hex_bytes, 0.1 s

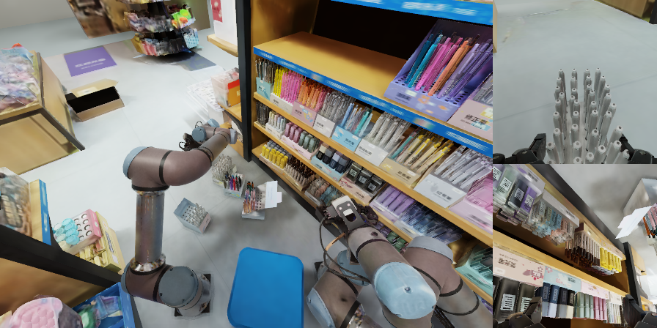R 272 544 305, 5 50 87, -100 5 2, 88. L -417 851 790, -72 67 -20, -27 0 96, 77. Camera 966, -2 76 65, 100 3 0

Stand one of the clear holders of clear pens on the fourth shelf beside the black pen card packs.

8008008008008008000007F47FF80B7F78758081FE
